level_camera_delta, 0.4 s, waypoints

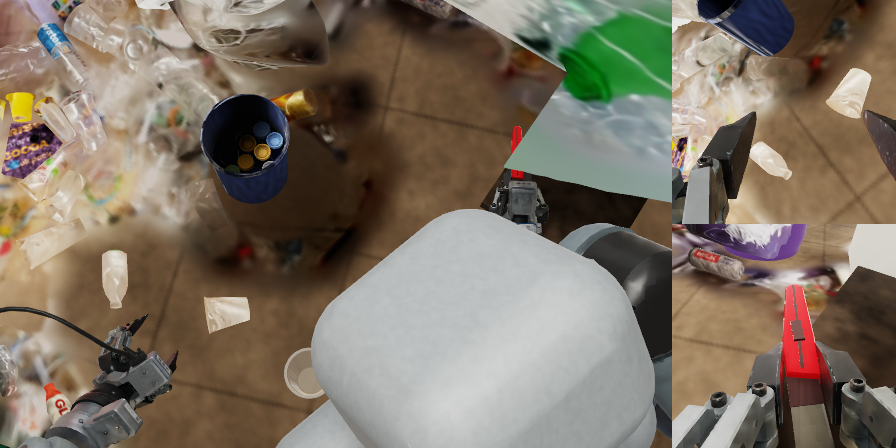R 302 1296 527, 13 40 91, 98 -16 -7, 21. L -258 1212 229, 26 66 70, 56 49 -67, 70. Camera 1484, 0 95 31, 100 0 0

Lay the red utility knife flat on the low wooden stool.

R575514513501516517486 L500500500500500500501
